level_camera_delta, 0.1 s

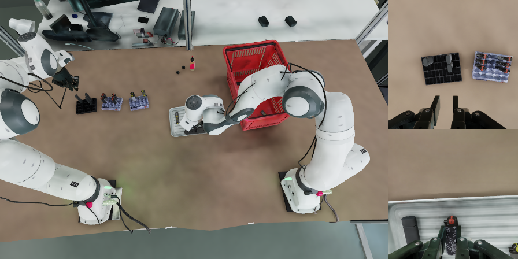R -9 1142 532, -1 99 14, -99 1 -11, 19. L -661 953 667, 0 100 0, 100 0 7, 22. Camera 1166, -1 91 41, 100 1 0

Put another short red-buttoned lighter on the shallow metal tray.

R499501501500501500481 L500500500500500500499
